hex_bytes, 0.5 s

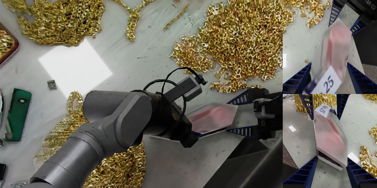R 221 962 159, -85 52 -6, -7 0 100, 61. L 116 925 144, 60 80 7, 51 -32 -80, 84. Camera 973, 0 97 22, 100 0 0

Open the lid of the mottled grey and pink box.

800800800800800800CD17FE7FB80080080080000D
